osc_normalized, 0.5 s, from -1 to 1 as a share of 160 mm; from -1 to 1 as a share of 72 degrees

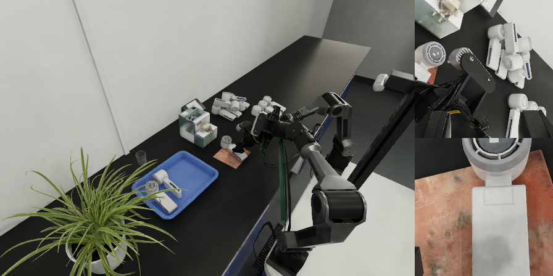R 399 -26 78, 62 -2 -79, -12 -99 -7, 69. L 293 41 298, 79 -42 -45, 10 -64 76, 40. Camera 0 741 842, 48 -60 -64, -78 -62 0

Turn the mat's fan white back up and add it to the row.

[0.019, 0.014, -0.037, 0.035, 0.002, -0.053, -0.45, 0.000, 0.000, 0.000, 0.000, 0.000, 0.000, 0.21]
